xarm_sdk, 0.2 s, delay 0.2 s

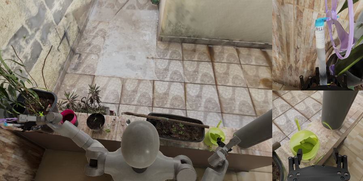R 237 -598 277, 58 -58 -58, -71 -70 0, 71. L 192 793 387, -20 94 -27, 93 27 24, 15. Camera -141 23 1454, 54 3 -84, 9 -100 2
right.set_servo_cartesian([237.0, -597.7, 276.8, -179.8, -54.8, -45.5])
right.set_gripper_position(850)
left.set_servo_cartesian([192.4, 793.4, 386.8, 138.4, -68.5, 145.7])
left.set_gripper_position(176)

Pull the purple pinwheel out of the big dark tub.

right.set_servo_cartesian([237.0, -597.8, 276.9, -179.9, -54.8, -45.3])
left.set_servo_cartesian([186.9, 790.0, 404.5, 137.6, -68.3, 146.5])
left.set_gripper_position(0)
